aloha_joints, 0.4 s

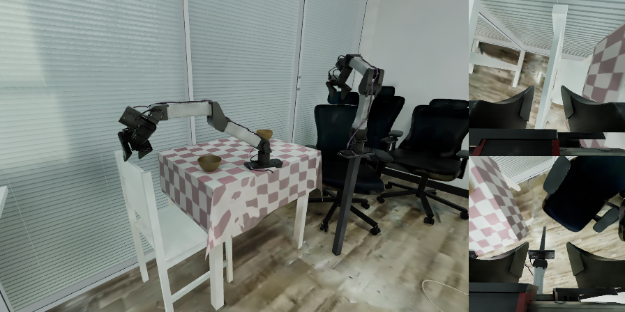R joints -11 85 109 -87 -5 -10, 272 -353 309, 47 0 -88, 1 -100 1, 87. L joints 95 151 150 -53 39 51, 27 925 110, 58 51 -64, 57 -81 -14, 61. Camera -967 801 434, 89 -31 -33, -32 -95 1
[1.660, 2.630, 2.612, -0.929, 0.676, 0.895, 0.70, -0.189, 1.483, 1.908, -1.520, -0.086, -0.176, 1.00]

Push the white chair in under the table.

[1.641, 2.786, 2.715, -0.883, 0.665, 0.890, 0.69, -0.189, 1.483, 1.908, -1.520, -0.086, -0.176, 1.00]
